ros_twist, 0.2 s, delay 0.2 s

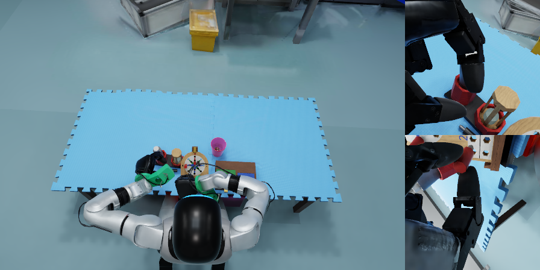R 232 36 88, 59 5 -81, -50 80 -31, 11, tips 8 78 123, 4 98 117, -42 46 51. L 300 142 151, 29 -60 -74, -95 -13 -28, 18, tips -4 -76 127, -5 -101 122, -46 -48 60. Camera -132 -2 1105, 52 -1 -85, 1 -100 2

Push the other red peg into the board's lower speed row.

right_twist: {linear: {x: 0.001, y: 0.004, z: -0.019}, angular: {x: -0.08, y: -0.04, z: 0.00}}
right_gripper: {position: 0.000}
right_thumb: {thumb_x: 0.000, thumb_y: 0.000, thumb_z: 0.000}
right_index: {index_x: 0.000, index_y: 0.000, index_z: 0.000}
right_middle: {middle_x: 0.000, middle_y: 0.000, middle_z: 0.000}
left_twist: {linear: {x: -0.001, y: 0.010, z: -0.004}, angular: {x: 0.07, y: 0.05, z: 0.02}}
left_gripper: {position: 0.024}
left_thumb: {thumb_x: 0.000, thumb_y: 0.000, thumb_z: 0.000}
left_index: {index_x: 0.000, index_y: 0.000, index_z: 0.000}
left_middle: {middle_x: 0.000, middle_y: 0.000, middle_z: 0.000}
